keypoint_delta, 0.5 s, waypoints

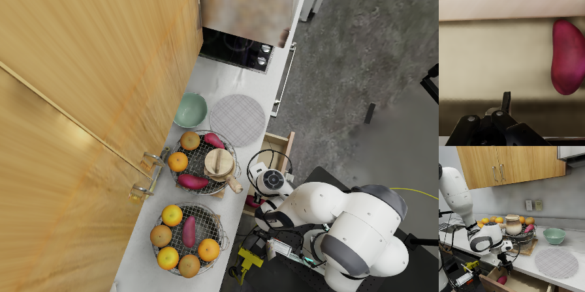R 171 1350 179, -2 100 4, -32 3 -95, 75. Camera 1510, 0 96 27, 100 0 0

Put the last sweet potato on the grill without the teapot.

R493527476492495509502503516
